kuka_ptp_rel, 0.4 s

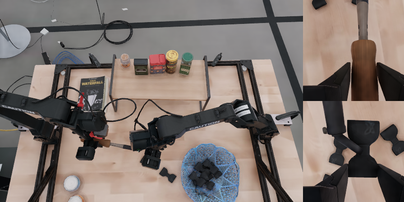R joints 11 129 120 -71 5 26, -77 16 115, 5 18 -98, 97 -26 0, 33. L joints -11 67 54 -56 5 -4, -64 213 156, -15 -34 -93, -98 14 11, 30. Camera -306 22 1033, 42 0 -91, -2 -100 0

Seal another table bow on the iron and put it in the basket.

R: PTP_REL {A1 0.87, A2 -4.81, A3 -10.82, A4 4.95, A5 -0.58, A6 0.04}
R: GRIP(20.4)
L: PTP_REL {A1 0.00, A2 0.00, A3 0.00, A4 -0.07, A5 0.00, A6 0.00}
L: GRIP(0.0)
